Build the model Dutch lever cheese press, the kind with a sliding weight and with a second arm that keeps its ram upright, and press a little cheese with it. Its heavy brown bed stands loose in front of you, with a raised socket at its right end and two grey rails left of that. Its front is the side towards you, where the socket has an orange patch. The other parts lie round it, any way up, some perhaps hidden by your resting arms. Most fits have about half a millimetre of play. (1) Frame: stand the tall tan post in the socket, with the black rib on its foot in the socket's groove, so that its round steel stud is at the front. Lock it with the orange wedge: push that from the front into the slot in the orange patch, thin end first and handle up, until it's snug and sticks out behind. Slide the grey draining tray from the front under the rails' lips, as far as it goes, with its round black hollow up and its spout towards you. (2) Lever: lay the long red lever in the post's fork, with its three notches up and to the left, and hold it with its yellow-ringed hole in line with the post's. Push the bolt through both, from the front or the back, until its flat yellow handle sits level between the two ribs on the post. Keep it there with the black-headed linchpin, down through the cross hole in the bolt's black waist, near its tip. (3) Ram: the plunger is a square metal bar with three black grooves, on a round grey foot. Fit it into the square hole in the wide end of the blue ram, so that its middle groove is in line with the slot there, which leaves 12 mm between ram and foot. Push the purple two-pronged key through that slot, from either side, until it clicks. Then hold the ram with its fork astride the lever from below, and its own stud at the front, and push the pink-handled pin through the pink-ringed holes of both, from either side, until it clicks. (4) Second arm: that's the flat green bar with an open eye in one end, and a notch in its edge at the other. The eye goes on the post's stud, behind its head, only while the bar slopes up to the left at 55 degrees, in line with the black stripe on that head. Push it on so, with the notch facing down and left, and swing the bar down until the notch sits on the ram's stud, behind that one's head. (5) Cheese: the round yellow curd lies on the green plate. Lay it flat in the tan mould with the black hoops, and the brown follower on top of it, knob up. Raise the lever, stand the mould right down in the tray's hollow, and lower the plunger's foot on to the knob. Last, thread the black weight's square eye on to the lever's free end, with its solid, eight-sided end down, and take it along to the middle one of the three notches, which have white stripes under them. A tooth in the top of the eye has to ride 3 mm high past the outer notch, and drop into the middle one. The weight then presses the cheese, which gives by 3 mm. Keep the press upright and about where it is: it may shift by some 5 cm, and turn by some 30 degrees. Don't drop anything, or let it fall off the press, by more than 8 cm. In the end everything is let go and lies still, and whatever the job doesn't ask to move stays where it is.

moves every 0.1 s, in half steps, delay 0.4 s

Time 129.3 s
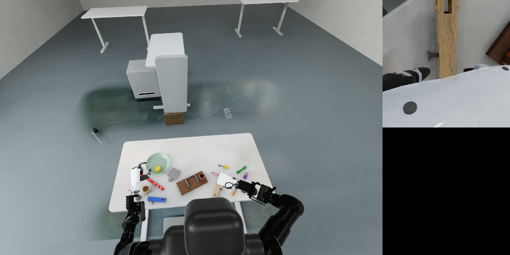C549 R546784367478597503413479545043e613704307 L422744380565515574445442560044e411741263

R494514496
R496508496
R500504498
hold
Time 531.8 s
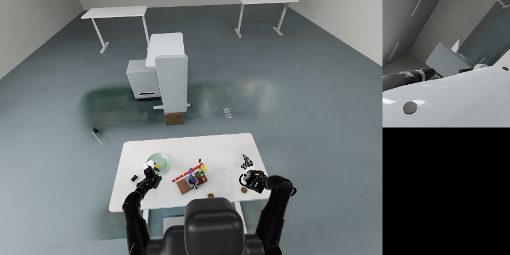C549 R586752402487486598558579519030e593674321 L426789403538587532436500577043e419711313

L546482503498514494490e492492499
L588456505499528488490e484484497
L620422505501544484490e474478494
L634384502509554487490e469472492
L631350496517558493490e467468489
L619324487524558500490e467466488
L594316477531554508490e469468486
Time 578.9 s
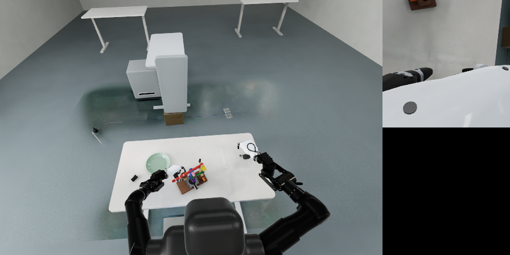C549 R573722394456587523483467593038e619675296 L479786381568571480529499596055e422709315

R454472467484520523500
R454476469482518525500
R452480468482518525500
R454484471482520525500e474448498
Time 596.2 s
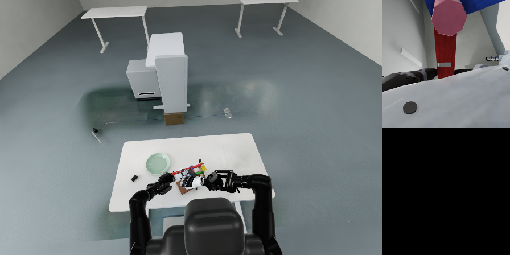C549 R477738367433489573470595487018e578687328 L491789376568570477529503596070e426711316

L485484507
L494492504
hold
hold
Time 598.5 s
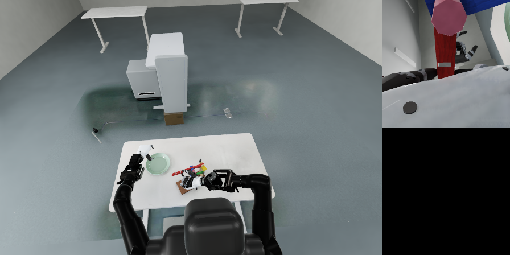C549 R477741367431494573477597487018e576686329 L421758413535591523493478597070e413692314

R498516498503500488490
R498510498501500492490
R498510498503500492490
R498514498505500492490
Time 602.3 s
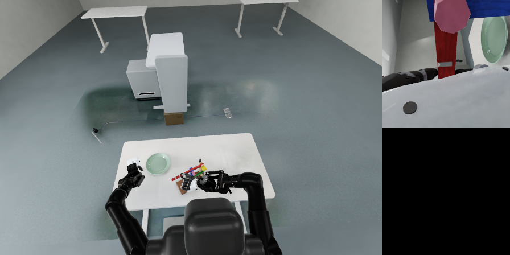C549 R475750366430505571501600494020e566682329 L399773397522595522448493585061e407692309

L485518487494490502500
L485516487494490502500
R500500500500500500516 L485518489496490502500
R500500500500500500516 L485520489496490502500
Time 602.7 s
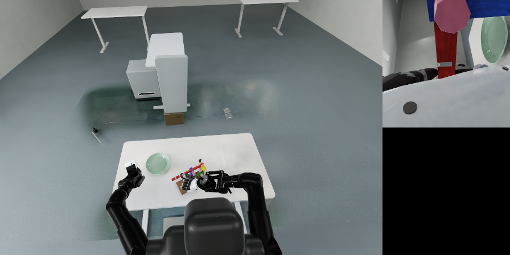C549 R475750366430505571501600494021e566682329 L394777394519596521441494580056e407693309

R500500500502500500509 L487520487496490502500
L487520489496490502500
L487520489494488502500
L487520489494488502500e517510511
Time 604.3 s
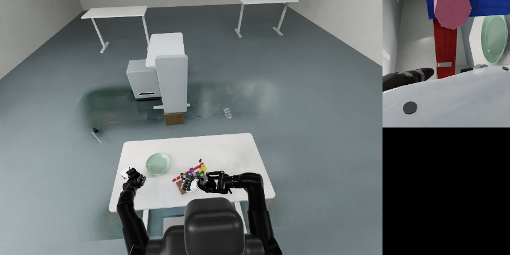C549 R476750365430504571501600495035e566682329 L383791387510598514424499565055e414704312

R507498492 L504498502
R506498494 L504498502
R504498496
R504496496
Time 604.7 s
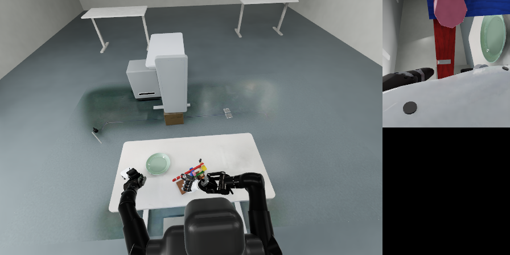C549 R477751364430504571501600495035e568682329 L383792386510599513423499564055e415704313

R504496494
R506496494
R506498494
R506498496
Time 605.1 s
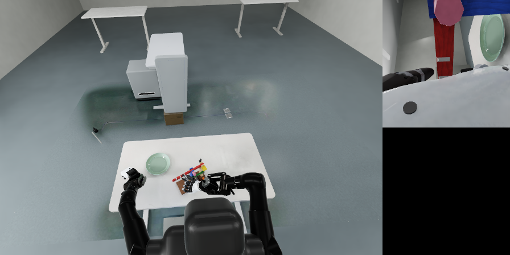C549 R478751363430504571501600494035e569682329 L383792386511599513423499564055e415704313

R506498494
R506496494 Le508494507
R504496494 Le510494507
R502498498 L506496506
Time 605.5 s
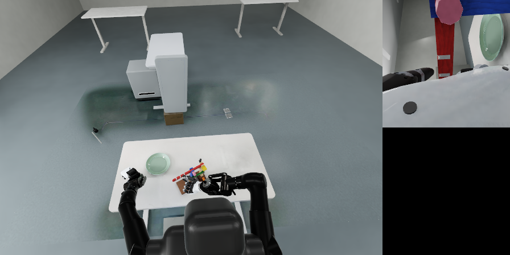C549 R479750361430504571501600494035e570681329 L383792386511599513423499564055e415704313

hold
L496502496
L496502498
hold
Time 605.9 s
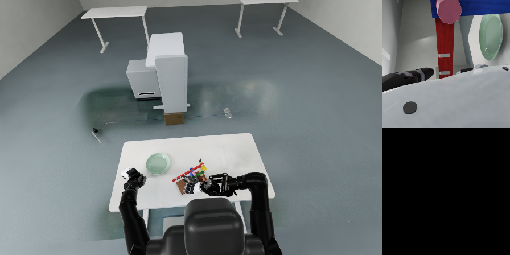C549 R480750360430504571501600495035e571681329 L384791387511599513423500564055e416704314

L502512502
L504524502
L506530500
L506530498
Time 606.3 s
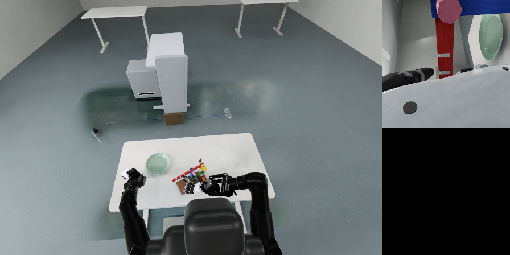C549 R480750360430504571501600495035e571681329 L383792387511599514423499564055e416704314

L504520498
L504518498
L504518500
L504516498
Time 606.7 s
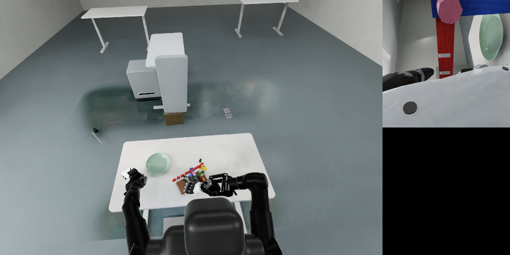C549 R480750360430504571501600495035e571681329 L384795388510598514423499564055e419709314

L504512498500500500484
L502506500500500500484
L504504498500500498489
L502504498500500498495
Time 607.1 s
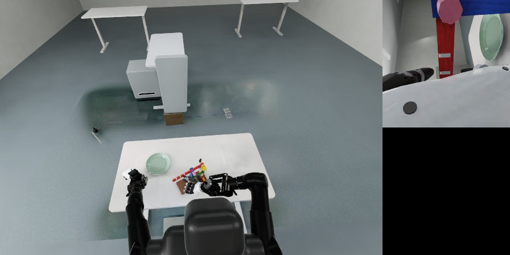C549 R480750360430504571501600495035e571681329 L384798388510599514423499564055e422714313

L498500500500500500468
L496498500500500500470
L502502498500500500476
L502502498500500500476
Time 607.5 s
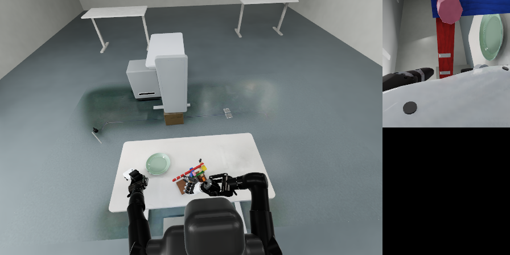C549 R480750360430504571501600495035e571681329 L385799388511598514423499564035e423715313

L500502500498500500476
L500490500
L502478500e475452508
L498466500
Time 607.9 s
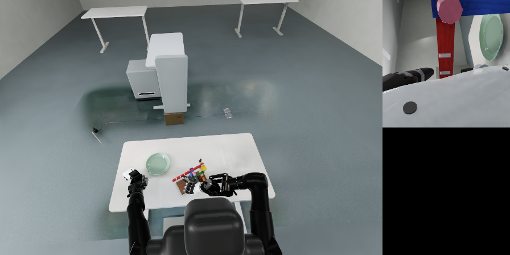C549 R480750360430504571501600495035e571681329 L384799388510598514423499564030e423715313

L492458505
L489458507
L491472507
L492484505
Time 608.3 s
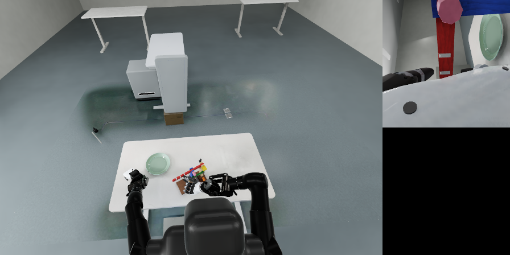C549 R480750360430504571501600495035e571681329 L386798387511599512424501564030e421711314

L494494504
L494494504
L494494502
L496496502
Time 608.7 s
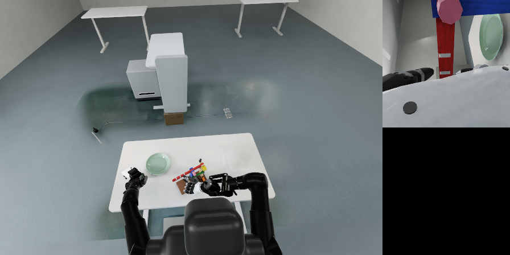C549 R480750360430504571501600495035e571681329 L385792387511599513423500564030e418704314

L496496502
L496496502
hold
hold
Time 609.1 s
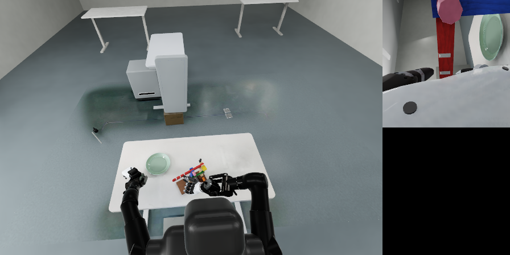C549 R480750360430504571501600495035e571681329 L385792387511599513423500564030e418704314

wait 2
R511498489
R522498478
R522464480
R515428487
R511406493
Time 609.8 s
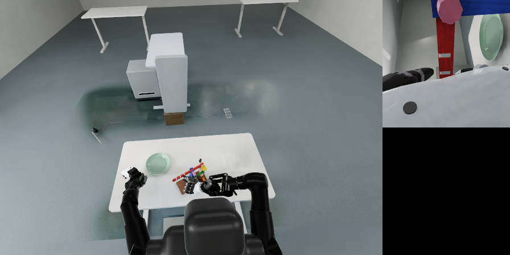C549 R481750360430504571501600495035e571680328 L384792387510599513423500564030e418704314

R513408491
R508444497
R502480502
hold
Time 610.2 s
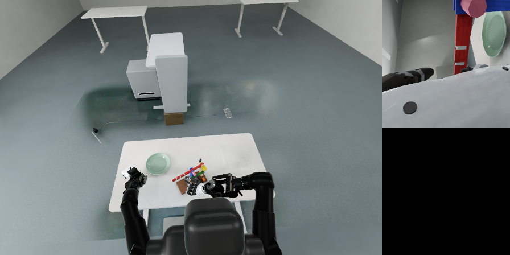C549 R484741356430505571501600494035e576675326 L384792387510599513423500564030e418704314

hold
R512498525502506498500e502498498
R551488594510524499500e512496495
R609470677524548500500e525496492
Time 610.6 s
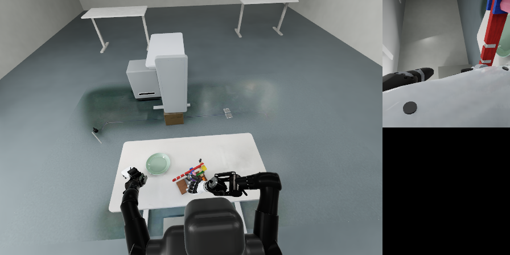C549 R486732355430504572500600495035e580668323 L384792387510599513423500564030e418704314

R677448730536566499500e535494487
R743426741542576497500e541494483
R660446640528546498500e527496488
R682434616531546494500e527498488
R757406629539560489500e533496484
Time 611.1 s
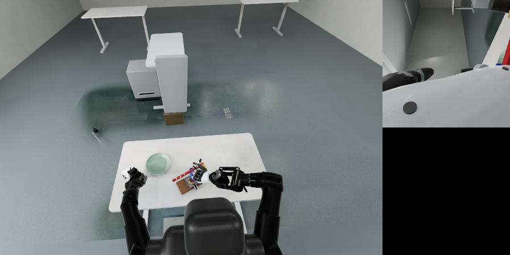C549 R501729380449496586502600506035e582668322 L384792387510599513423500564030e418704314

R692428586529544490500e527498486
R663430550525536492500e521498490
R679424541527538488500e521498488
R655432526523532490500e521498488
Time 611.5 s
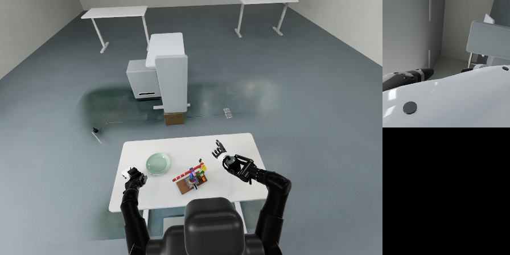C549 R543716415487474596513595528035e588667320 L384792387510599513423500564030e418704314

R558472506508510497500e508498495
R510494501
hold
hold
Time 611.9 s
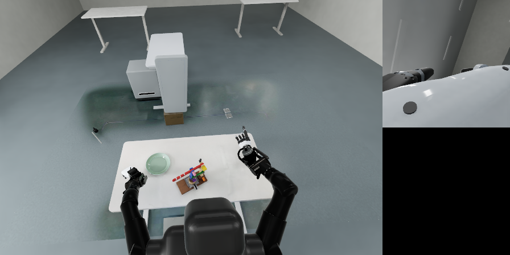C549 R581701427511456589530587540035e593667317 L384792387510599513423500564030e418704314

hold
hold
L498500494500496496490e494496498
L490500477499488488490e479486490
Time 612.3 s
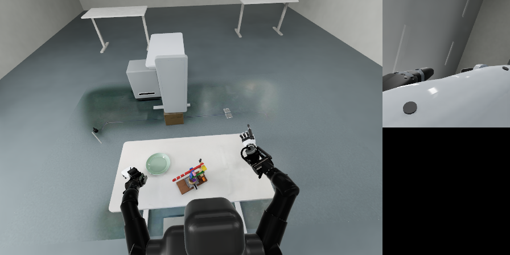C549 R585699428512454588532586541035e594666316 L384792387510599513423500564030e417704314

L483494457498476476490e459472481
L480484442498468468490e442458470
L488470441499466460490e433448457
L504452444501466454490e430444445
L520432453506470452490e431440435
L529418464509476455490e437442427
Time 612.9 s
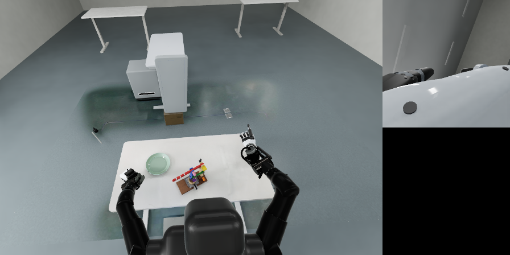C549 R585699428512454588532586541035e594666316 L384791382522597514417511555030e412700311

L534408474513482459490e447450428
L534410480513488465490e459460433
L525426486510494475490e472470446
L513454491507496486490e484482467
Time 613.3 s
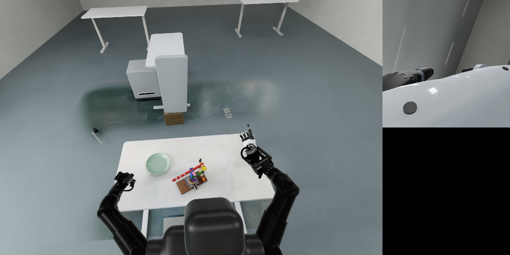C549 R585699428512454588532586541035e594666316 L388780372549584523416539537030e399690301

L504480496502498494490e493492485
L502494500
hold
hold
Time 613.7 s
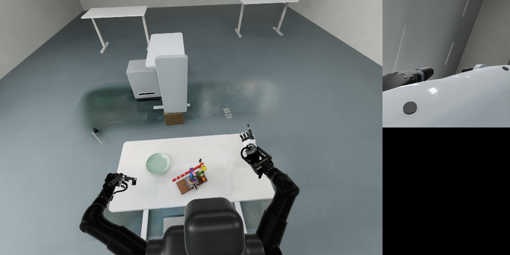C549 R585699428512454588532586541035e594666316 L395765369564570532423554535030e392682290

L504498500
hold
hold
L508502501500500498490e500502500
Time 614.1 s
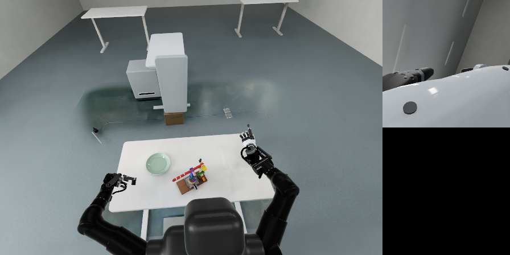C549 R585699428512454588532586541035e594666316 L395763369565568534424555535030e391681288

L526510496499502492490e500506502
L551522488495504482490e500510504
L580530482494506471490e502516506
L604534478493506465490e502522506
L625536469489506459490e502530506
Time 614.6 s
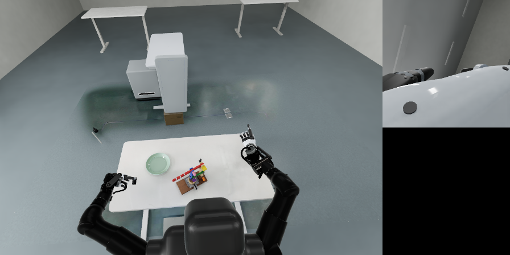C549 R585699428512454588532586541035e594666316 L396762369566567534425556535030e391682288

L641534458488506451490e502534506
L652526449486504443490e502538504
L656510447483500437490e502544502
L658496446481496432490e502548500
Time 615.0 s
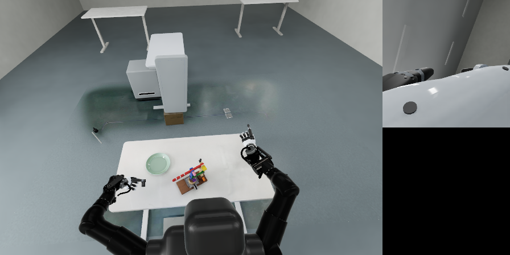C549 R585699428512454588532586541035e594666316 L414766366580552530440572535030e391685288

L655480443479494430490e502552496
L642462446477490426490e503556490
L626446455476484424490e503558486
L603438462472478422490e505558480
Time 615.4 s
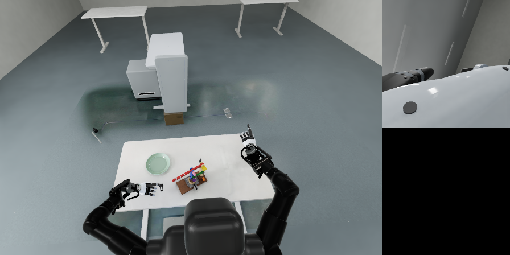C549 R585699428512454588532586541035e594666316 L445767358595515527477593528030e391693289

L580430474470474422490e506558476
L553430488468470423490e506558470
L528434500465466425490e509558467
L504446506463464429490e509556461
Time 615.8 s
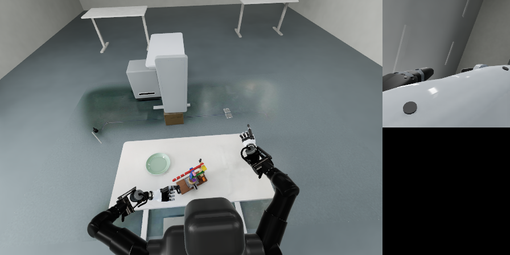C549 R585699428512454588532586541035e594666316 L471755351586468539529595514030e392703287

L483460511463462433490e511552457
L467476516461462437490e511548455
L455492515460462441490e514544453
L447508510462462445490e514540453
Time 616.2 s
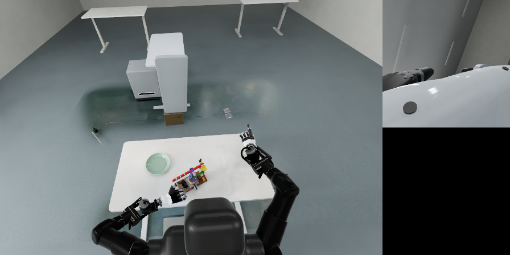C549 R585699428512454588532586541035e594666316 L479739352546441566573568509030e393714281

L443522506462464449490e514534453
L444530502463468455490e513528455
L450536494467470459490e513524457
L457538491470474466490e513520461
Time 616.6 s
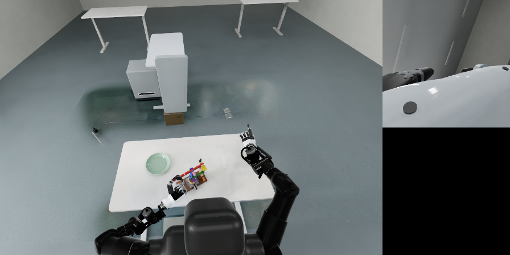C549 R585699428512454588532586541035e594666316 L469735357498452588592533521030e395723273

L465534487474478472490e511516467
L471530486480482476490e508512473
L481522489485488483490e508508479
L490512493493494491490e505506486
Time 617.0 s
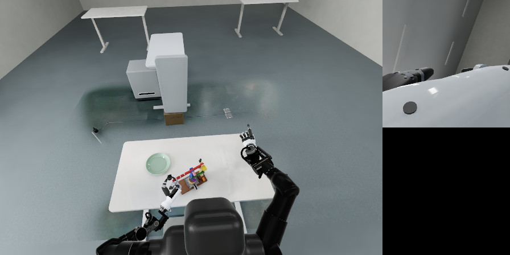C549 R585699428512454588532586541035e594666316 L457741358465481592592511538030e398728264

L500504496e502504494
L504500498
hold
hold
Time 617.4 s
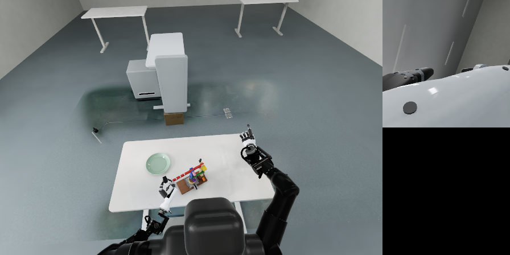C549 R585699428512454588532586541035e594666316 L451747356453499588588504547030e399730259

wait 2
L502508498
L500518498
L500524498
L500522500
L502512500
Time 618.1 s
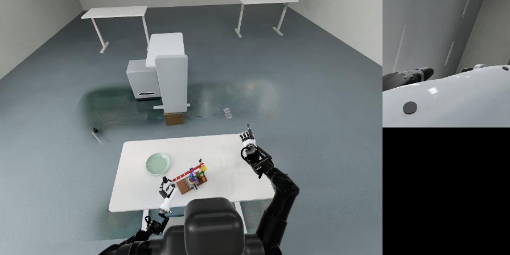C549 R585699428512454588532586541035e594666316 L451748356452500588588503548030e400731259

L502512500
L500514500
L500516500
L500514498
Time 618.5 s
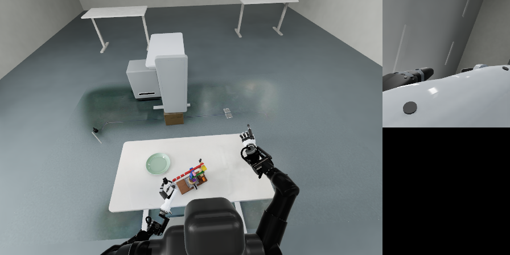C549 R585699428512454588532586541035e594666316 L451751355452500588588503548030e401732258

L500514498
L500512500
L500512500
L500508500
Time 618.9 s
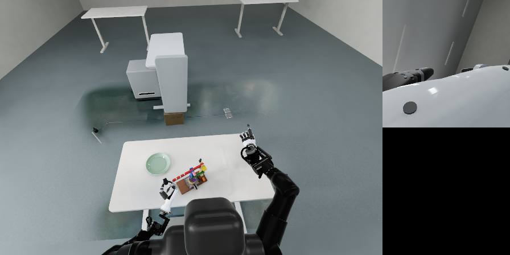C549 R585699428512454588532586541035e594666316 L451754355452500588588503548030e402733258

L504506502
L508504503
L508502505
L508498505
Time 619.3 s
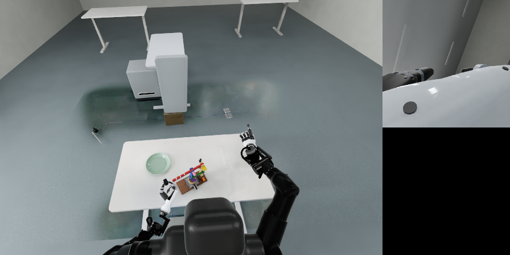C549 R585699428512454588532586541036e594666316 L451756355452500588588504548030e402734258

L508498505
L508500505
L508500505
L508500505
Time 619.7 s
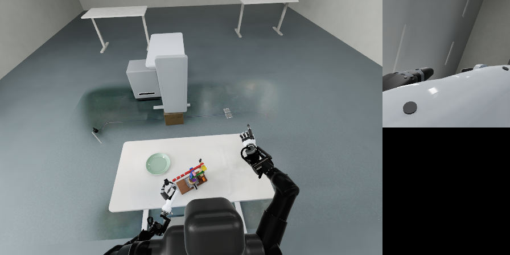C549 R585699428512454588532586541036e594666316 L452756356452501588588504548030e403735259

L506498506
L504498504
hold
hold
